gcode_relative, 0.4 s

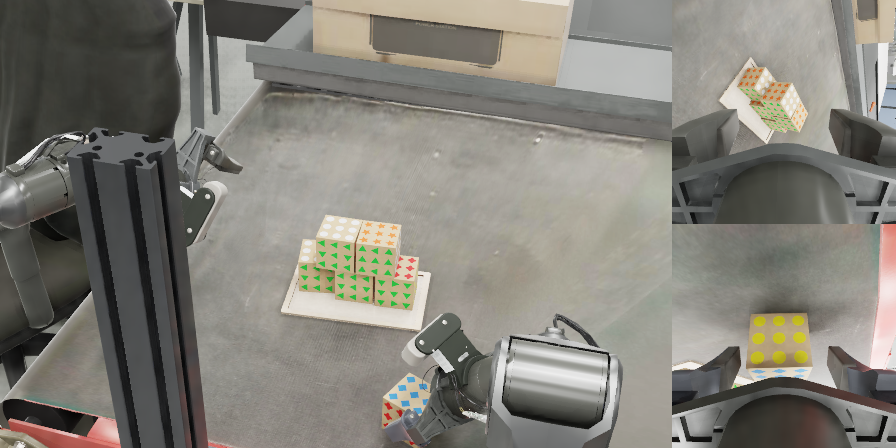R 255 -158 45, 25 62 -74, -91 40 2, 86. L 358 144 229, 75 -34 -57, 46 -37 81, 85. Camera -548 -284 913, 77 23 -59, 28 -96 0

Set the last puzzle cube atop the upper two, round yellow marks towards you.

T1 G91 G1 X-0.1 Y1.7 Z-0.9 A-0.1 B0.1 C0.0 S14.2
T2 G91 G1 X0.0 Y0.0 Z0.0 A0.0 B0.0 C0.0 S85.4
